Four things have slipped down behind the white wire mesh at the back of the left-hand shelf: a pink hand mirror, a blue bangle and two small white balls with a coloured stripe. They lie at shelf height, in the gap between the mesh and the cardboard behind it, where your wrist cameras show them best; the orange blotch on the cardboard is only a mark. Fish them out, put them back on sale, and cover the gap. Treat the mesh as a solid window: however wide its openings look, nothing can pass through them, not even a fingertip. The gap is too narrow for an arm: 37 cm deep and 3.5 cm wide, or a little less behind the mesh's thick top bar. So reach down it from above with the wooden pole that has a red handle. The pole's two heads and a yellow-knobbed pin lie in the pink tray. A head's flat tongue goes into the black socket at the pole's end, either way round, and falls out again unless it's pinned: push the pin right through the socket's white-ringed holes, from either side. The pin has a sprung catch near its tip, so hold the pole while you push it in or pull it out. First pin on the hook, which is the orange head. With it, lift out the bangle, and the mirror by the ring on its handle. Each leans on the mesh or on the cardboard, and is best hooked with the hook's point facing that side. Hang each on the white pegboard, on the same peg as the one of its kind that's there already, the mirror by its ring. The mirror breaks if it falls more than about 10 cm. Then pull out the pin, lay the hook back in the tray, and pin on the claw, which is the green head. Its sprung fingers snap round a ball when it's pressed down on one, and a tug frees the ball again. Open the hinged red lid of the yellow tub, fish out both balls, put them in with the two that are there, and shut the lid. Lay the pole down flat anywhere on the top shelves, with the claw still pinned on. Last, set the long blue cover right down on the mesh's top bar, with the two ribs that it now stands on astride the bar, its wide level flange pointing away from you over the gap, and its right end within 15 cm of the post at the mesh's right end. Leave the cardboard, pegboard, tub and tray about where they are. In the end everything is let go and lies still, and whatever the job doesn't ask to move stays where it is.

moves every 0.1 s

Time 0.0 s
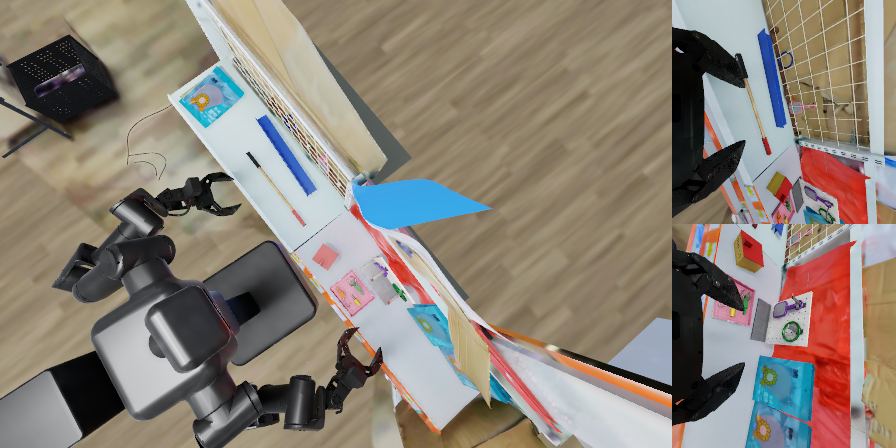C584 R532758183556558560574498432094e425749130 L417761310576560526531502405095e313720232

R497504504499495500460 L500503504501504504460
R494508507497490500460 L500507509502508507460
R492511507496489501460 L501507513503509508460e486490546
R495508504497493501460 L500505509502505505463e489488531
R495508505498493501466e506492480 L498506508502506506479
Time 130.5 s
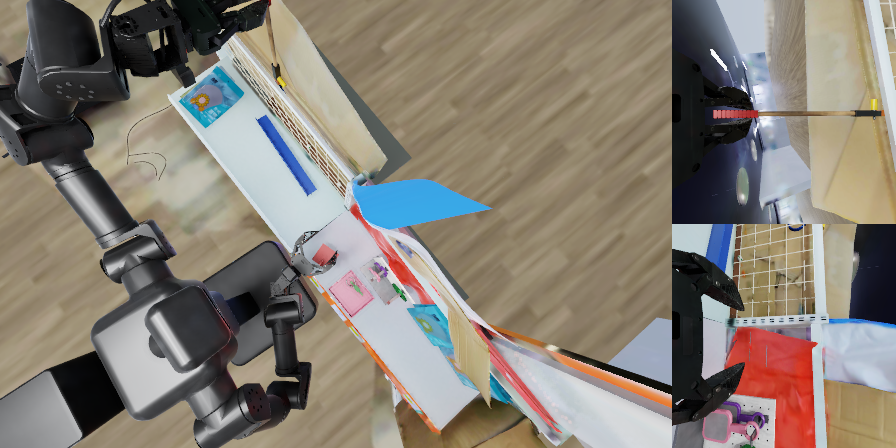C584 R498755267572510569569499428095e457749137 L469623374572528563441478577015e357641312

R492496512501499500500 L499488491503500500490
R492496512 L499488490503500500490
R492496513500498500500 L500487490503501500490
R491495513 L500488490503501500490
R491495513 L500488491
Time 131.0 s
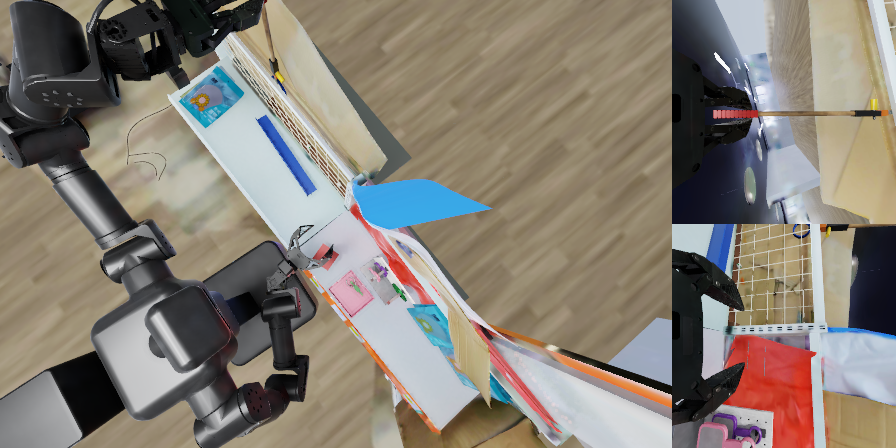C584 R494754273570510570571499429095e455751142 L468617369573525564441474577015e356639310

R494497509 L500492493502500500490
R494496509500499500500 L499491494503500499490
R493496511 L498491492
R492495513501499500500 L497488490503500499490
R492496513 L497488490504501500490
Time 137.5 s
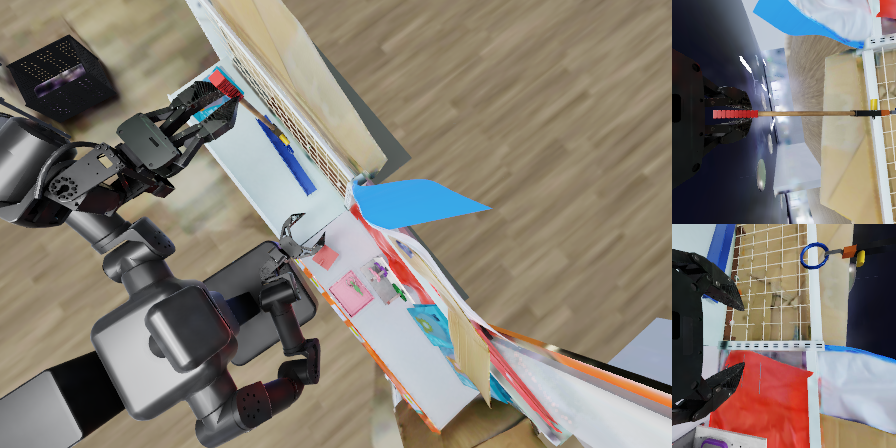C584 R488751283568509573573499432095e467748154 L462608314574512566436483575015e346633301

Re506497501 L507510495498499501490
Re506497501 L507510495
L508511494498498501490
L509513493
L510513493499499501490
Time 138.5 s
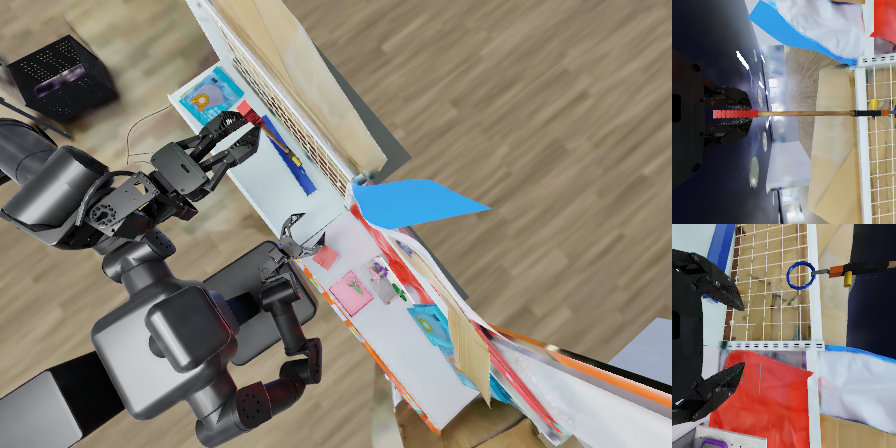C584 R488751283568509573573499432095e468747154 L469616306572516568433488573015e351629300

L509512492498499501490
L509512492
L507509494
L506510494499499501490
Re506497501 L507511493498499501490
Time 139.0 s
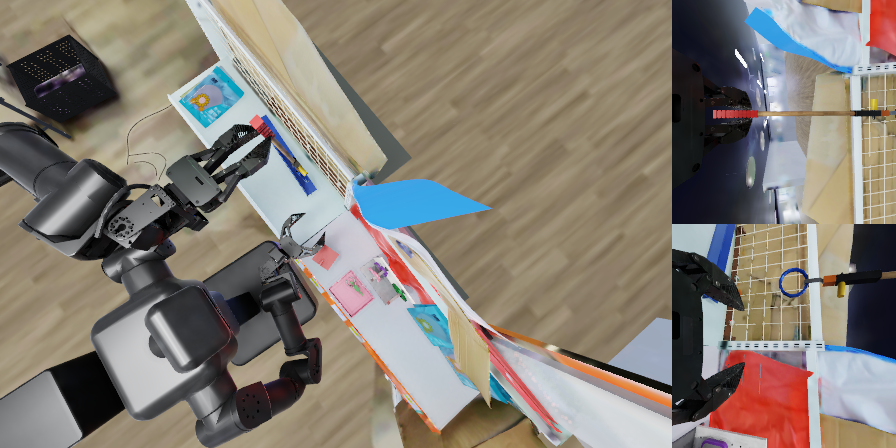C584 R488751283568509573573499432095e468747154 L472619303571517568432490573015e354626298

Re506497501 L509512492498499501490
L509512493
L508512492498499501490
L506510494
L507510494499499500490
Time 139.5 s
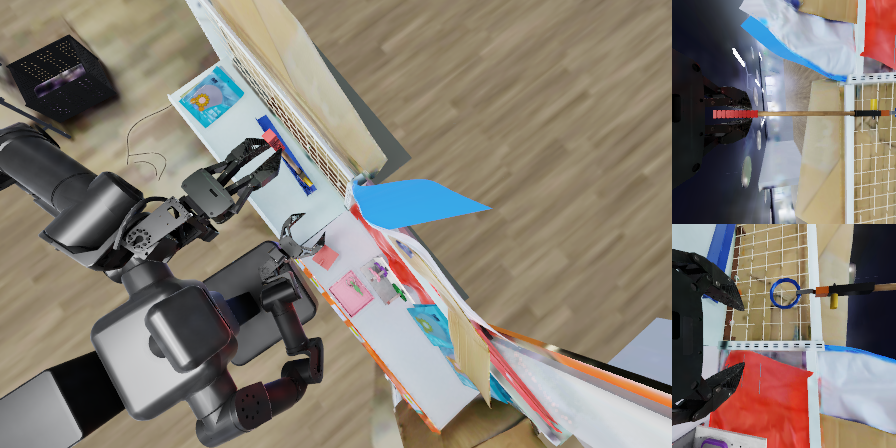C584 R488751283568509573573499432095e469746155 L476624298570520569431492572015e358623296

L507511493
L508513492499499501490
L508512492498498501490
L508512492
L507510494499499501490
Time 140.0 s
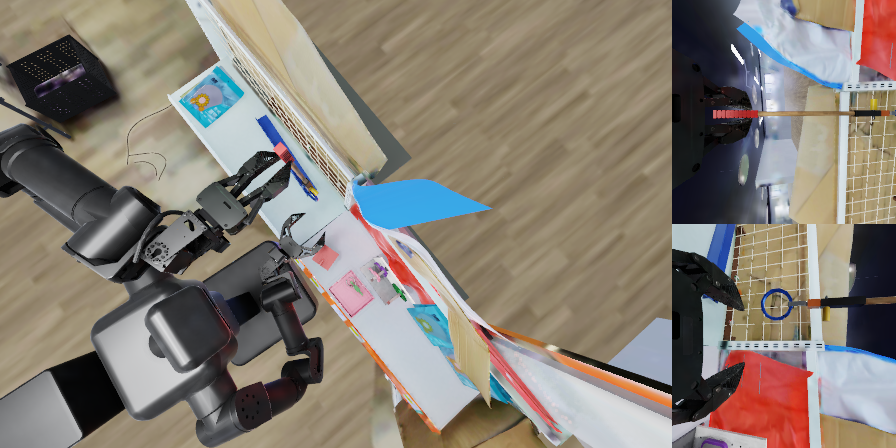C584 R488751283568509573573499432095e469746155 L479628294569521569430494571015e362620294

L506511495498499501490
L507512493
L508512492498499501490
L507511493
L506510494
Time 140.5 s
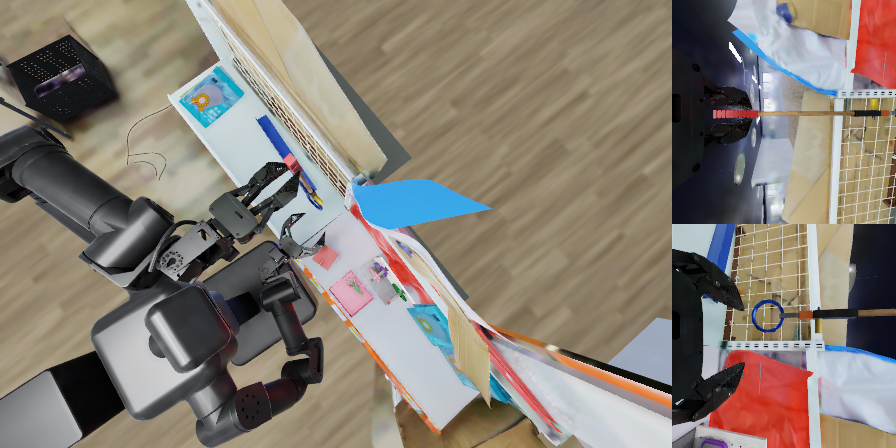C584 R488751283568509573573499432095e469746155 L483632291568523570429496570015e366618292

L505510495499499500490
Re505497501 L505508496
Re505497501 L504508496
L504508497499499501490
L504507497
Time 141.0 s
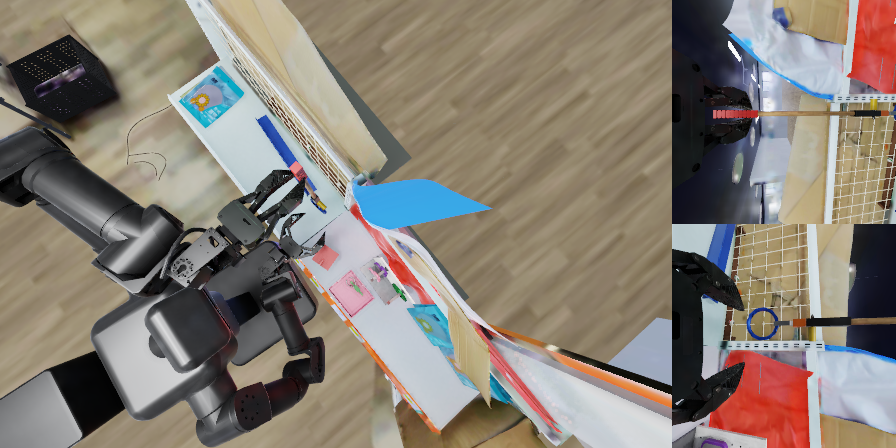C584 R488751283568509573573499432095e471746155 L485636288567524570428497570015e370617291

L503506497
L503506497499499500490
L503506498
L503506498
L502506498499500501490
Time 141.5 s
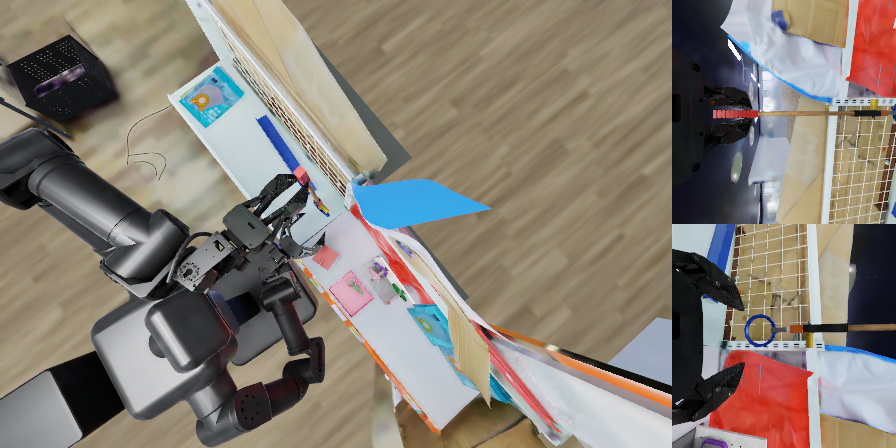C584 R488751283568509573573499432095e471746155 L486637286567524570428498569015e372616290

L502506498
L503505498
L503506498499499501490
L503506498
L503505498
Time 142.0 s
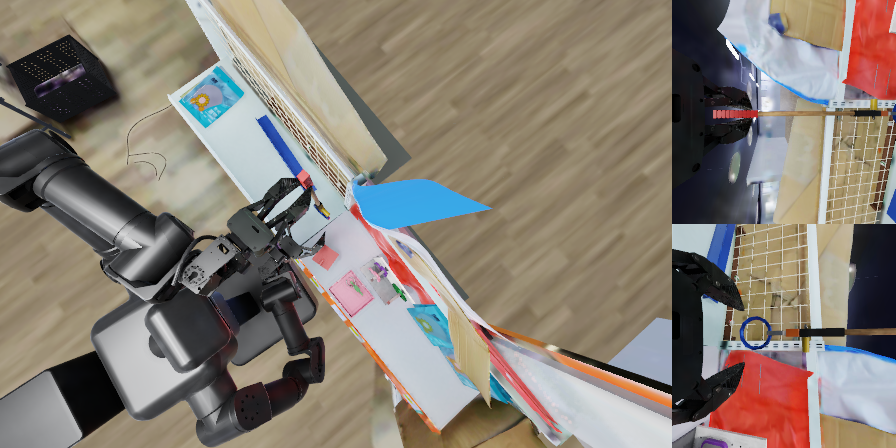C584 R488751283568509573573499432095e471746155 L488639285567526570428499569015e374615289

L502505498
L502505498499499500490
L501505499
L501504500
L500503501
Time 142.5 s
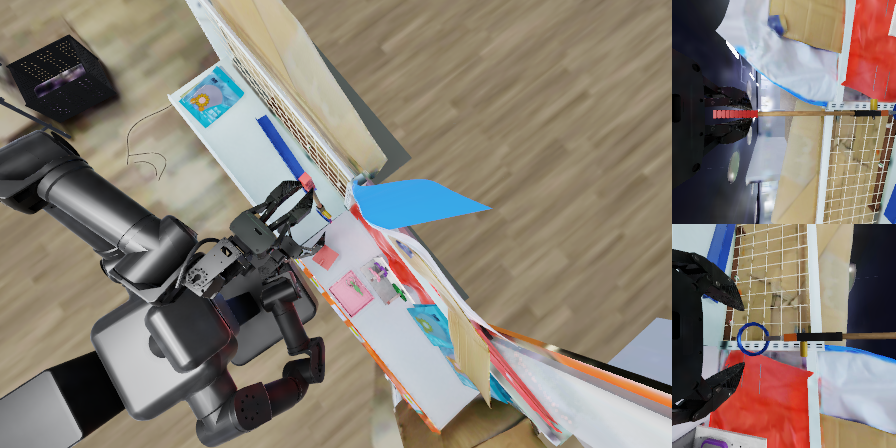C584 R488751283568509573573499432095e471746155 L488640284566526570427500569015e376615288

L500502501
L500502501
L500502501
L500502501
L500502501
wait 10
R505499505
R509498509500499500500
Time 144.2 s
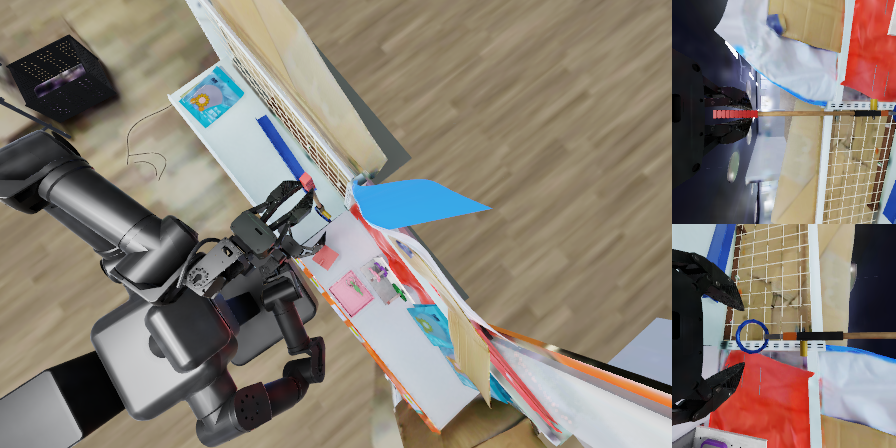C584 R489752284568510573573499432095e471746155 L488641284566526570427499569015e376615288

R508496508
R506497507
R505498507
R505498507
R504498506
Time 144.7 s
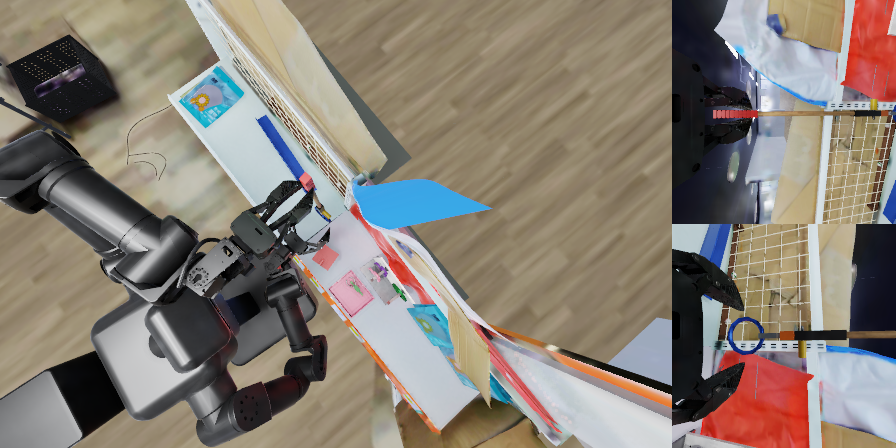C584 R492751287568509573573498432095e472745157 L488641284566526570427499569015e376615288

R503499505
R503499505
R504499505
R502499504
R501498503
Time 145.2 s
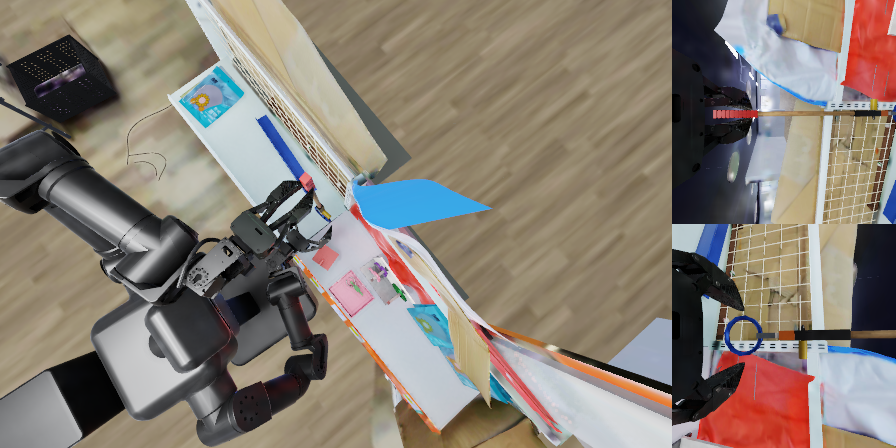C584 R493751289568509573573498432094e472745159 L488641284566526570427499569015e376615288

R501499503
R501499502500499501465
R500499501500500501465
R500498501501500500470
R500499501501500500484
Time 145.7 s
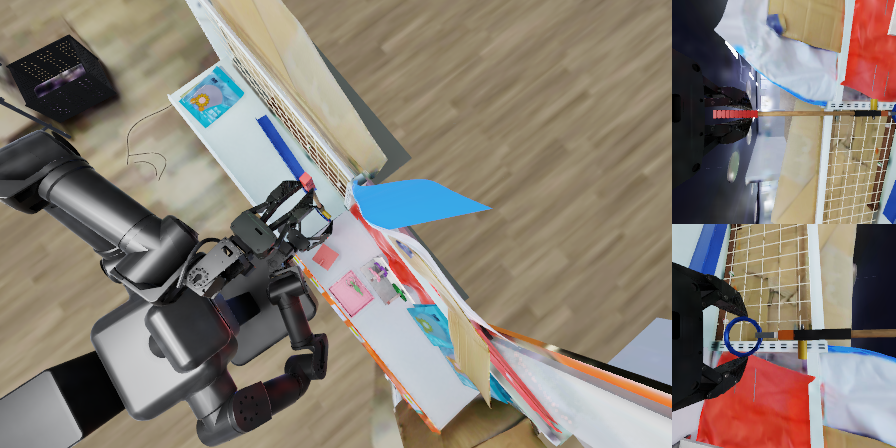C584 R494751289568509573573499432075e472745159 L488641284566526570427499569015e376615288

R499499501500500500486
R499499501500500500486
R499499501500500500486
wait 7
L500505500
L500511500
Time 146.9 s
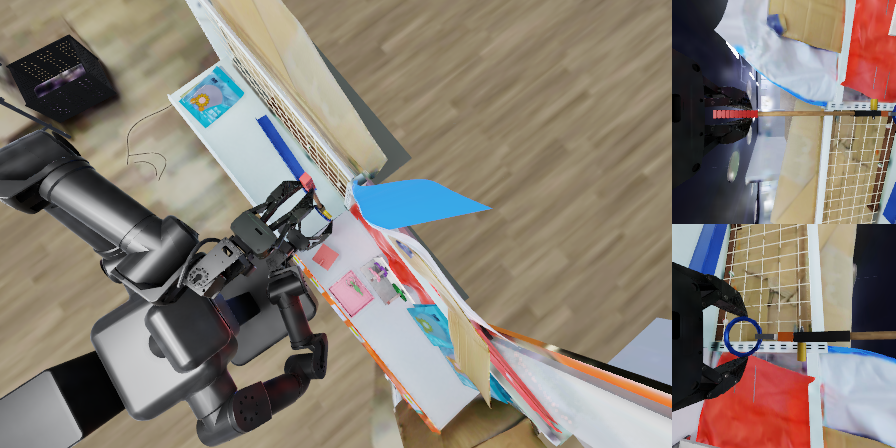C584 R494751290568509573573499432075e472745159 L488642284566526570427500569015e376615288

L500514500499500502490
L500512500498500503490
L500504500497500503490
L500498500496501503490
L500490499497501501490
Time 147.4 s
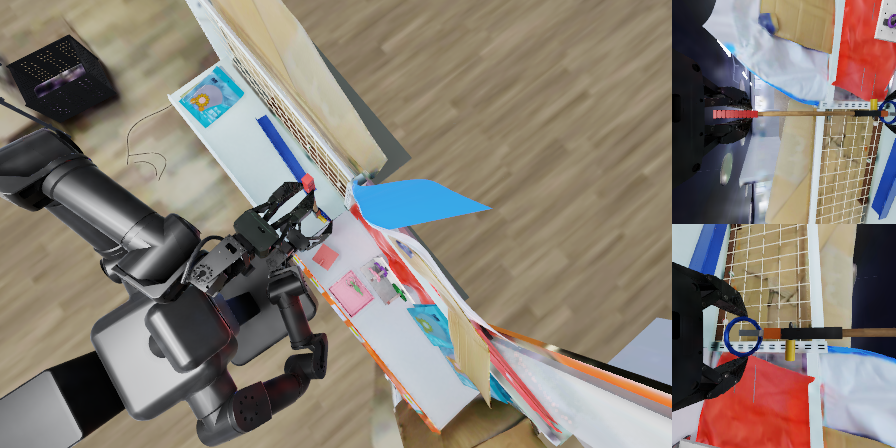C584 R494751290568509573573499432075e472745159 L488645284565532569427499569015e376615289

L500486499
L500484499
Re506497501 L500483499500500500490
Re506496501 L500483499
L500486499
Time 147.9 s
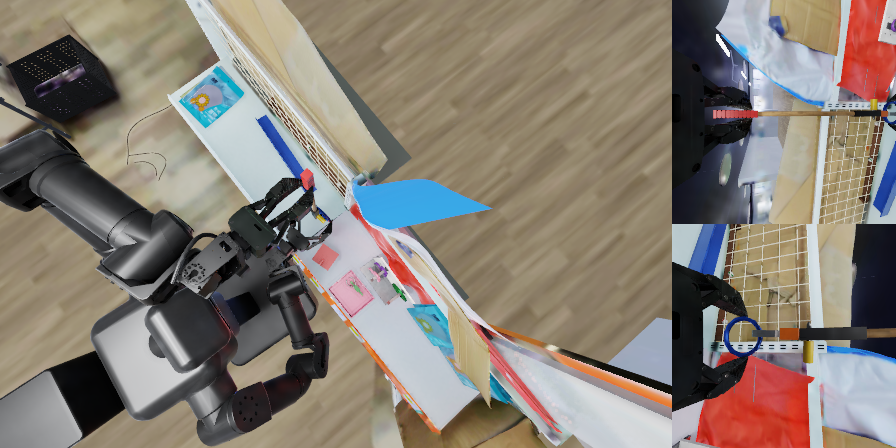C584 R494751290568509573573499432075e473744160 L489638284565533569427499569015e375615289

R503501494 L500487499
R506502488 L499487499499500500490
R507502486500501500490 L499485499
R507503486 L500485499e496496492
R507502486500502500490 L500486498e496496492
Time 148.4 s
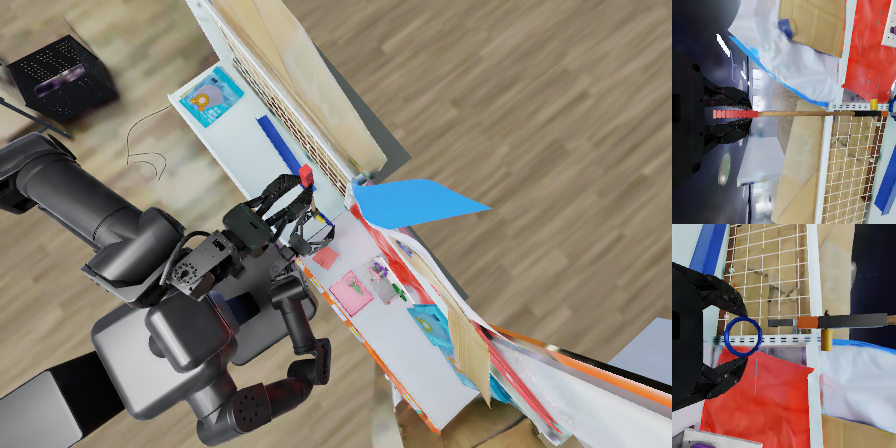C584 R496751284569509572573499431075e475743155 L489632284564534568427500569015e375614287

R508502486 L499485500
R507501486500502500490 L500486500
R506501490 L500490499
R505501490 L499495498
R506501488 L499498499
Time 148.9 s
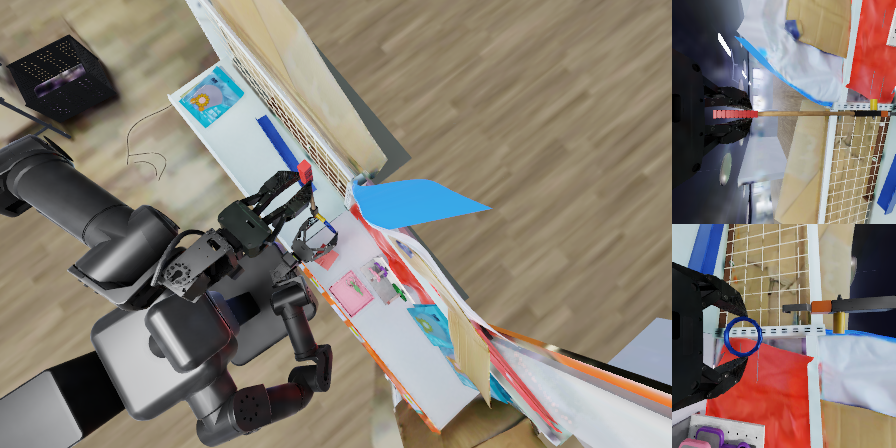C584 R499751279570509571571499429075e476743151 L489628284564534569427500569015e374613285

R508502486499501500490 L499498499
R508502486499502500490e497501487 L500499499
R507502486e496501486
R506503485500501501490
R507502485
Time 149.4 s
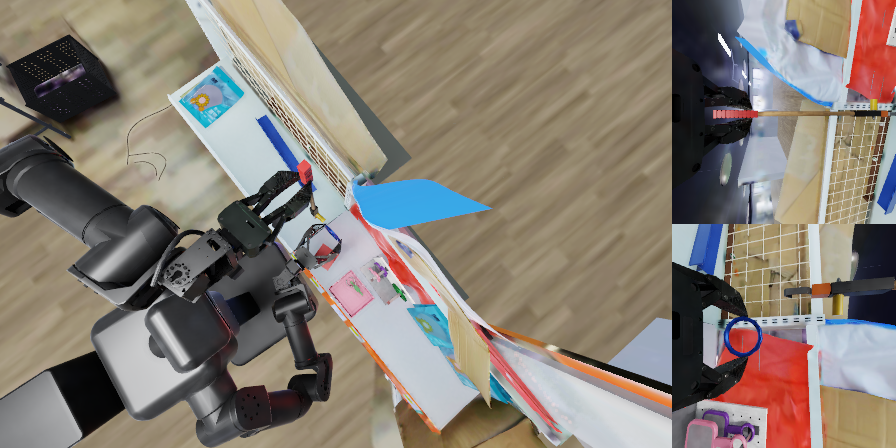C584 R502751272572509569569499428075e475742144 L489628284564534569427500569015e374613285

R505501490500501500490
R505502490
R506501488500502500490
R508502486
R507501487
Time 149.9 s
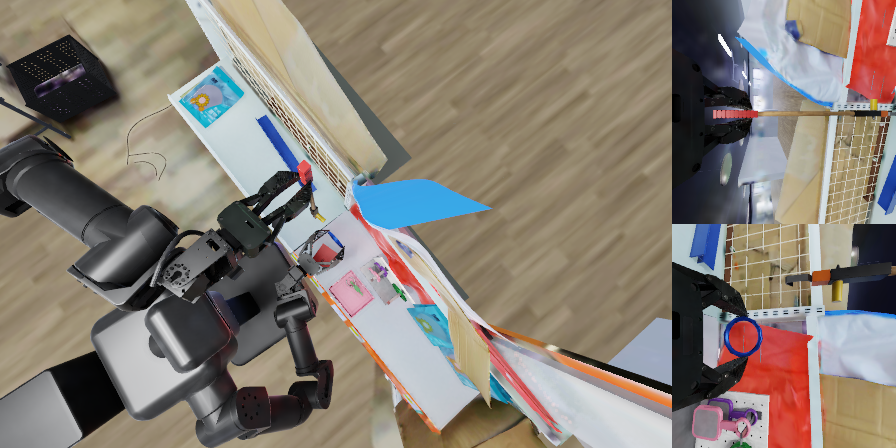C584 R505752266574509567567499426075e476741139 L489627284564534568427500569015e374613285

R507501486500501500490
R507502486e497499487
R507502486500502500490
R505502489
R505502490 L498502503498499501490
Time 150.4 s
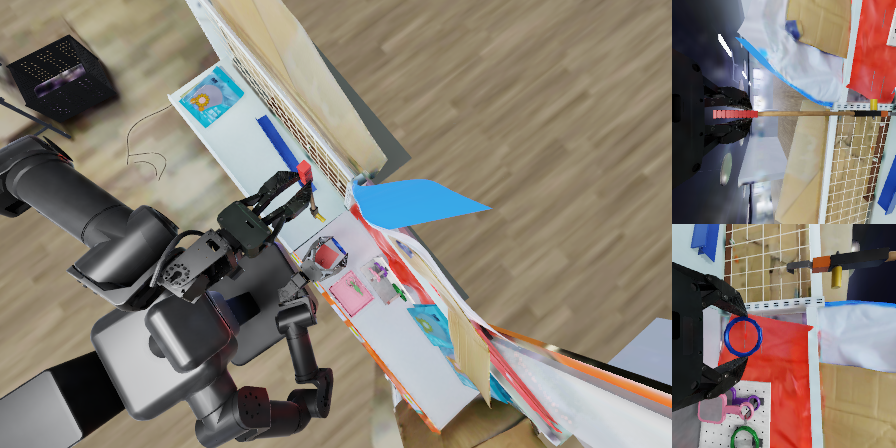C584 R508752260575509566566499425075e475739134 L488627284564534568427500569015e374613286

R507501488500501500490 L496504507496497501490
R507501486 L495506510496496500490
R507501486499502500490 L496507511495497500490
R507502485 L496509512495497501490
R507502486 L495508512495496500490e495500500
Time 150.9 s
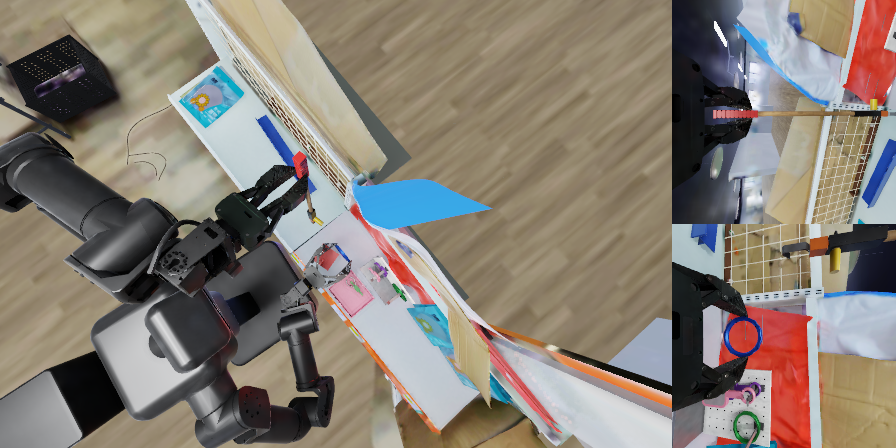C584 R511752254577509564564499423075e476737128 L486630288561540569424505564015e373614287

R507502486500501501490 L495508511495496500490e495500499
R505502490e496499491 L496504508498497500490
R505502490500501500490e495499491 L497505508498497500490
R506502487 L495507510496497500490
R507502486500501500490 L494509511495497500490
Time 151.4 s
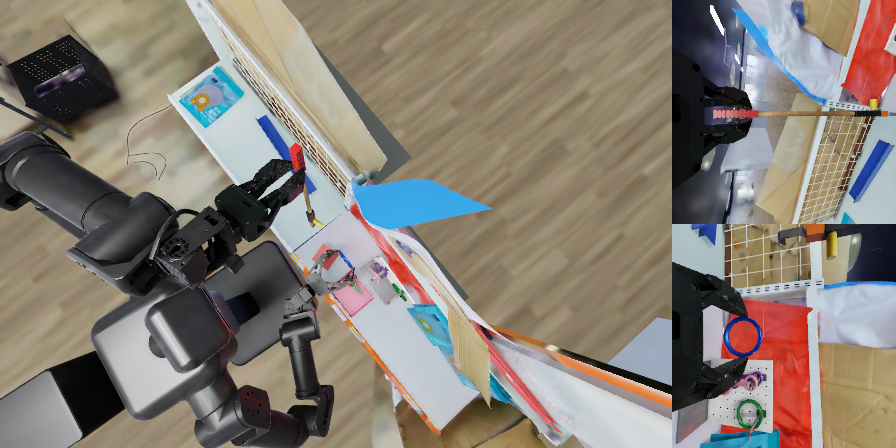C584 R514752248578509562563499422075e475735123 L484632292558544569421510560015e372615288

R507502486499502500490 L495509511495496501490
R507502487 L495510511496496501490
R508501487 L495509511496496500490
R508501486500501500490 L495509511495497500490
R505502490 L497507508496498501490
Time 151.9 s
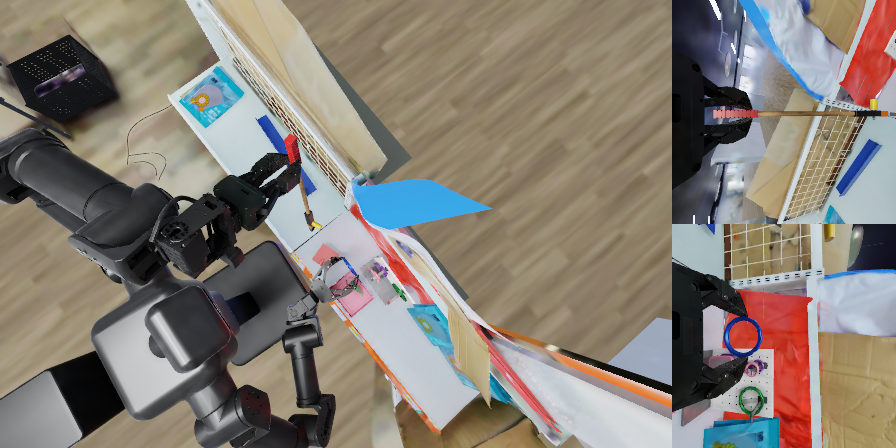C584 R518753242579509561561499421075e475732118 L482635297554549569417514555015e371616290

R505502491 L496508508497497501490e496499498
R507501489 L495509509496497500490e495499498
R509502487500501500490 L494508510496496500490
R508502486e496495490 L494508510496496500490
R508503486 L494508510496496500490
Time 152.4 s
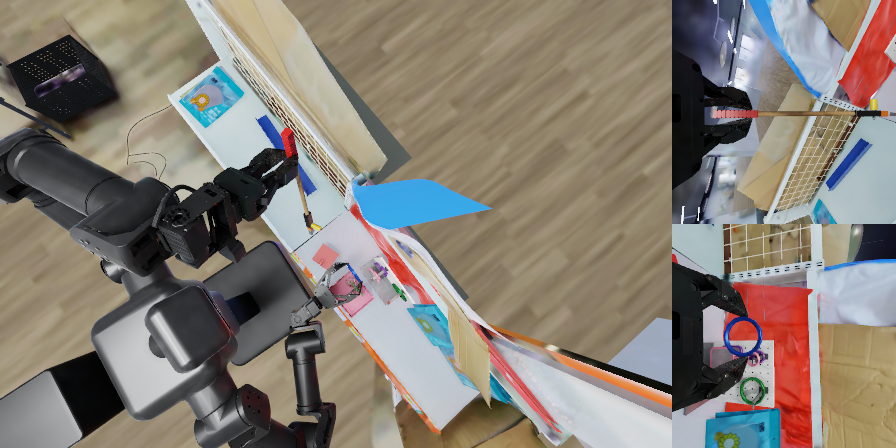C584 R521753236580509560560499420075e475729114 L480639300550554568415518549015e369616290

R508503486499501500490 L493509510495497501490
R509503487 L494510510495497501490
R506501491 L496507508497497500490
R507502491 L496508508497497500490
R508502490 L494510508496497501490
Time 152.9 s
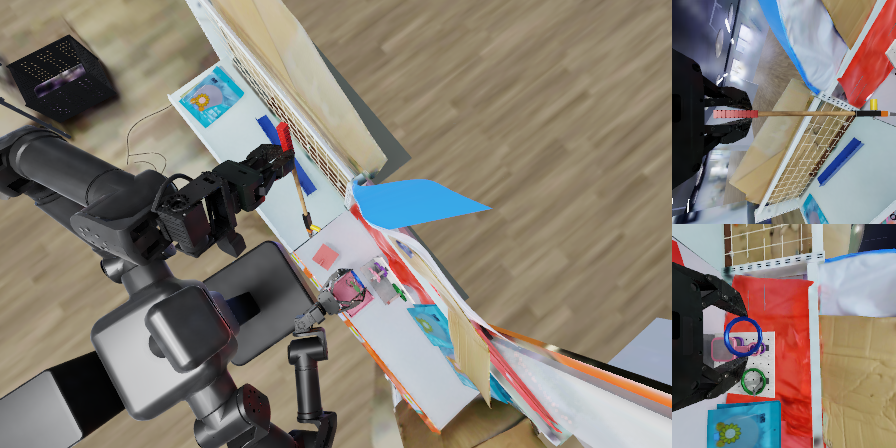C584 R524753231580509559559499420075e475725110 L477641304547558567412521543015e368618292

R510502487500501500490 L493511510495497501490e494501500
R510502487 L494511510495497500490e494501500
R509503487 L493508510496496500490
R510503487 L493510509495496500490
R510503487 L493510509495496500490
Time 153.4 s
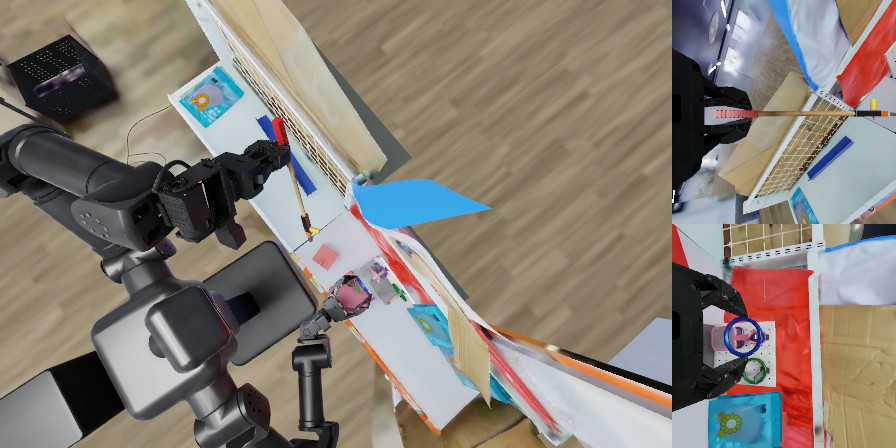C584 R528754225581509559559499419075e476721107 L475645308544563564410525537015e366619293

R507502491 L495508507497498501490
R507502491 L495508507497498501490
R509502490 L494510508496497500490
R511503488 L493511509495496500490
R511503488 L493512508495496501490e496501501
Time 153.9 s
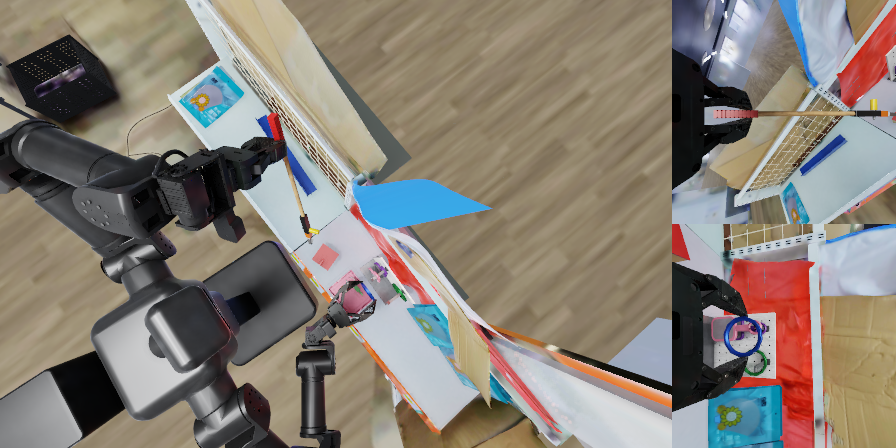C584 R532754221581509559559499419075e477718104 L472649311541567562409527531015e364621296

R510502487 L493511508495496501490e495501500
R510502487e497493493 L493509509496497500490
R510502488e497494493 L493509509496497500490
R507503490 L495508506497498500490
R507503491 L495508505497497500490
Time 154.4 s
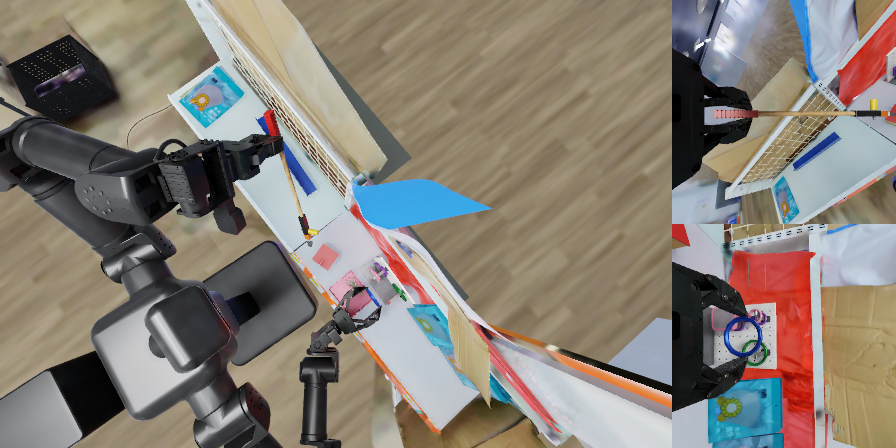C584 R537755215581509558559499419075e476714102 L469653315537571559407529524015e362622297

R509502489 L493510507496497500490
R511502487 L492511508495497500490
R511502488 L492511508495496500490
R511502488 L492511507495496501490e496501500
R511502488 L492511507495497501490e495501500
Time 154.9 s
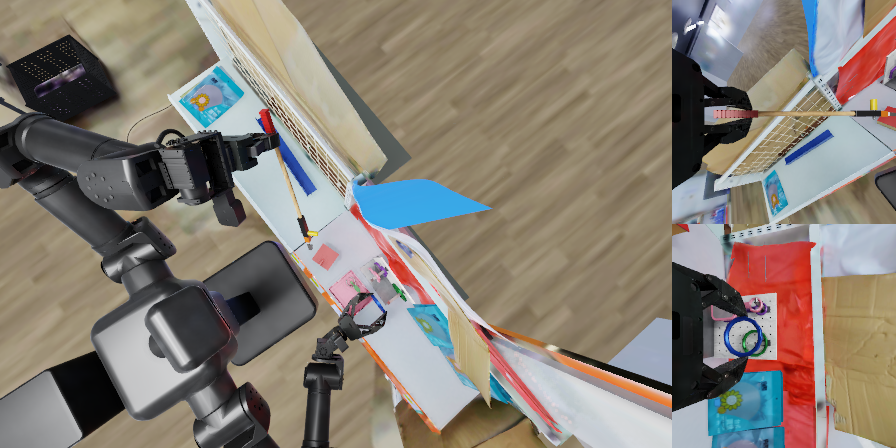C584 R542756210581509559559499419075e477710100 L465658318533577555406530515015e360624299

R510502487 L493509508496497500490
R507502491 L495507506497498500490
R504501495 L495509505497497500490
R501500499 L493512505496497500490
L492514506495497500490
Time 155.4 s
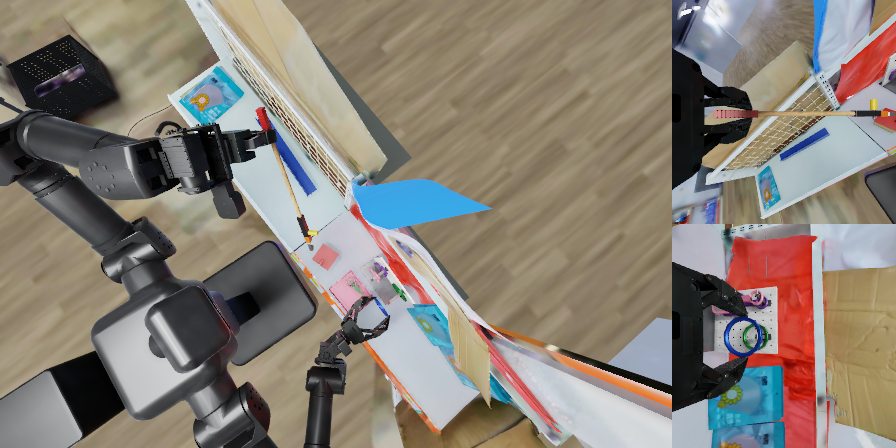C584 R544756207581509558559499419075e477709099 L462662321531580552406532509015e359626300

L492513507495497500490
L492513506495496500490
L492514506495496501490
L493512505496497501490
L493513505496497500490
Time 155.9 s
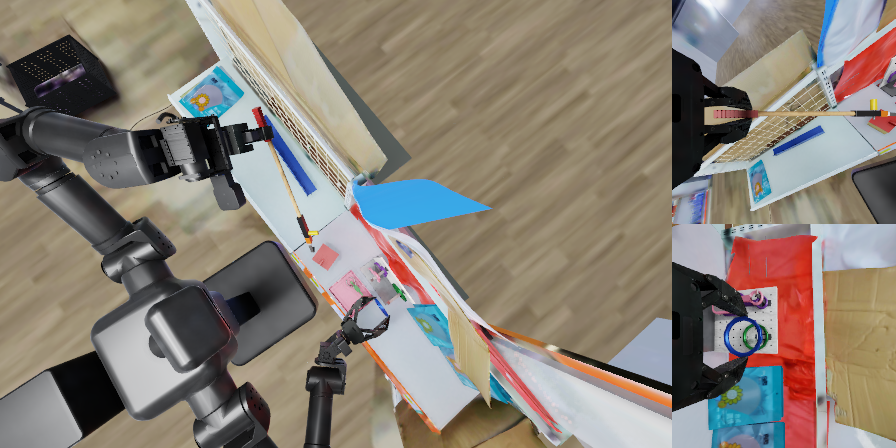C584 R544756207581509558559499419075e477709099 L459668324529583547405532500015e357629303

L493515505496498500490
L493516504496498500490e495504501
L494515504497497500490e495502500
L493514505497497501490
L494514505496498501490
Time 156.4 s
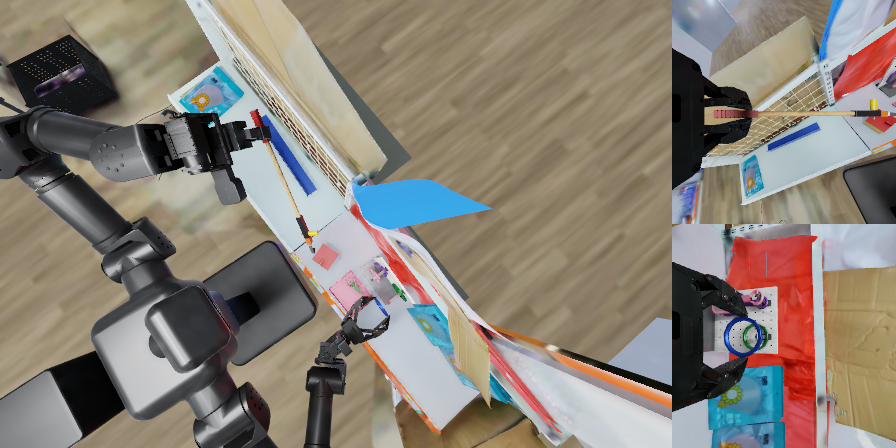C584 R544756207581509558559499419075e477709099 L456674326527586544405532495015e355631304

L493515505496497500490
L495512503497498500490
L496511502498499500490
L496513502498498500490
L495516503497498500490
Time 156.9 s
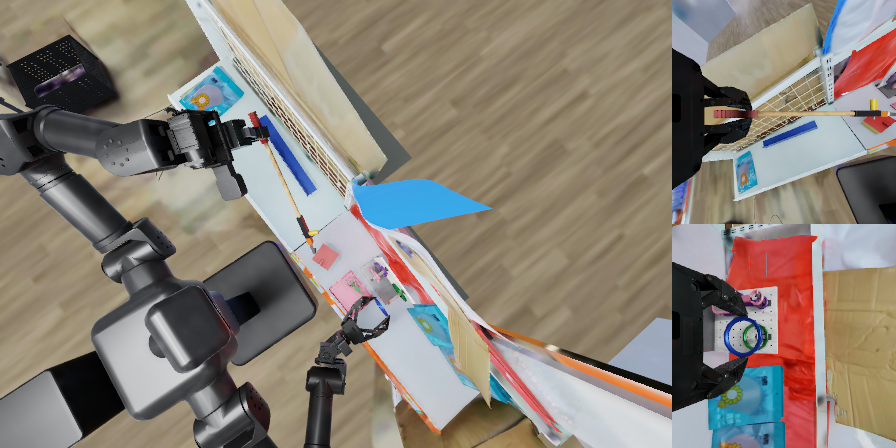C584 R544756207581509558559499419075e477709099 L454680328525588540406532489015e353635306

L495516503497498500490
L494515503497498500490
L494515503497498501490
L495515503497498500490
L495515502497498500490
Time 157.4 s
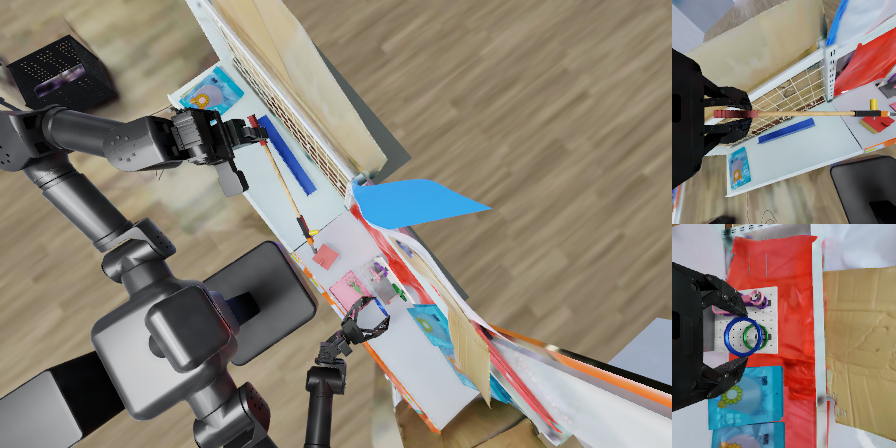C584 R544756207581509558559499419075e477709099 L451687330524590537406532484015e351639308

L495516502497498500490
L495515502497498500490
L495516502497498500490
L495515502497498500490
L495516502497499501490
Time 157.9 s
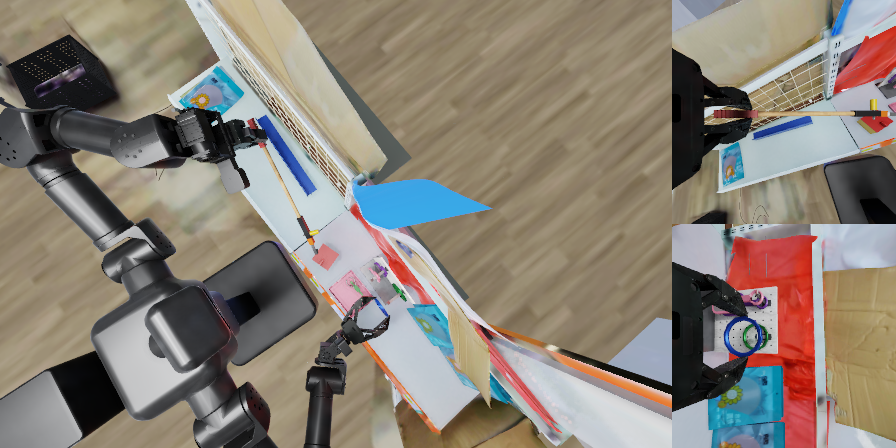C584 R544756207581509558559499419075e477709099 L449694331523592533407531479015e349643311

L495515502497499500490
L495516502497498500490
L495516502497498500490
L495516502497498500490
L495515501497498500490
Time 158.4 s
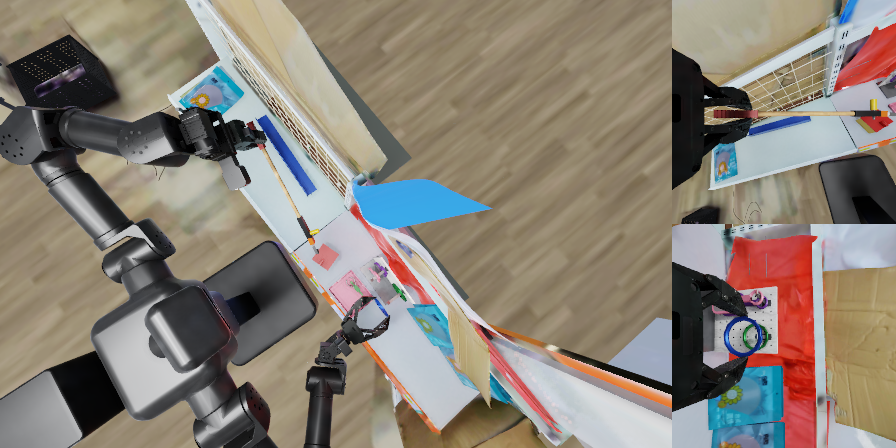C584 R544756207581509558559499419075e477709099 L446701332522593529408530474015e348648313

L495515501497498500490
L495516501497498500490
L495516501497498500490
L495516501497499500490
L495515501497499500490
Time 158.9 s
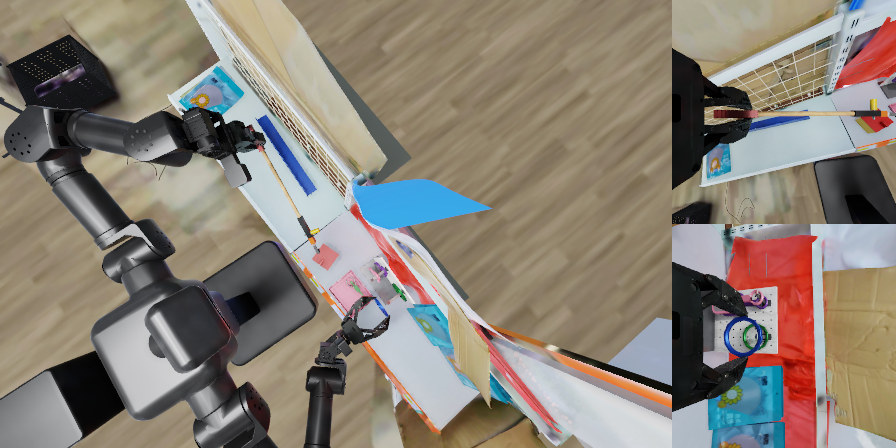C584 R544756207581509558559499419075e477709099 L444707333521594526409529470015e346653314

L495515501497498501490
L495516501497498501490
L495517501497498500490e497518505
L495517500496498500490e497520505
L495516499496498500490
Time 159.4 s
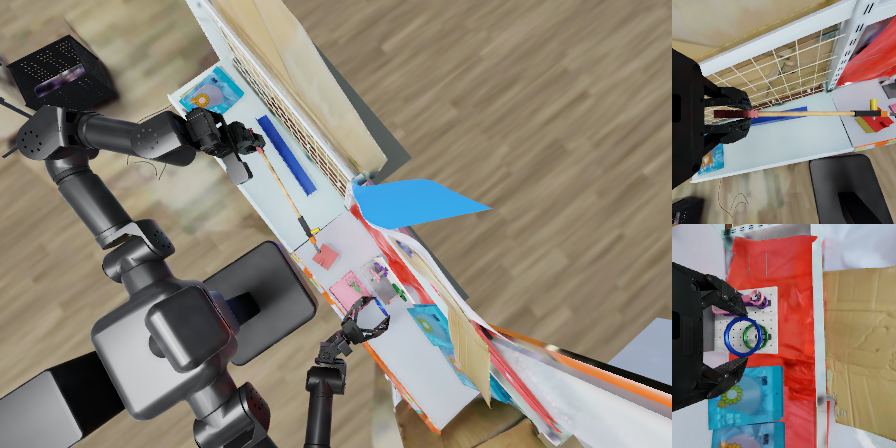C584 R544756207581509558559499419075e477709099 L442715334520595522410527465015e345661316

L495515500497498500490
L495515500497499500490
L495516500497499500490
L495516499496498500490
L497510499
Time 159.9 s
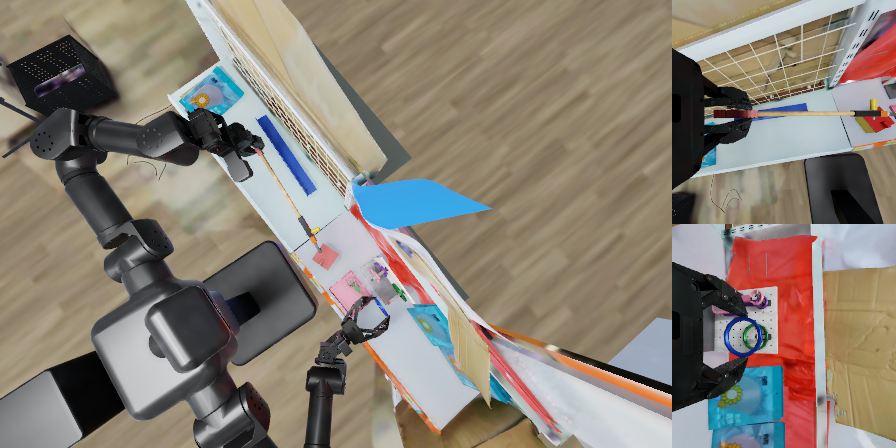C584 R544756207581509558559499419075e477709099 L440722335520596518412526460015e343668317

L497509499
L496512500498499500490e497502499
L495515499496498500490e496497497
L494514502497498501490
L494514501498498501490
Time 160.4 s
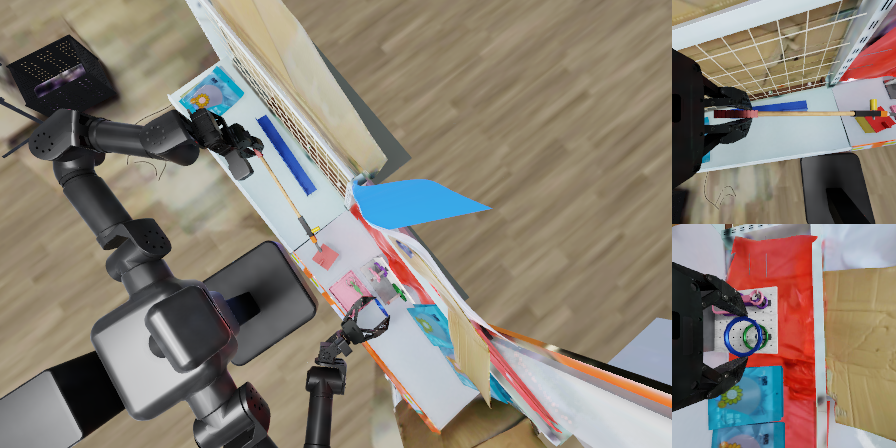C584 R544756207581509558559499419075e477709099 L438728335520597514413524457015e341669316

L495515500497498500490
L494515500497498500490
L494515501497498500490
L494515500497498501490
L494515500497498501490
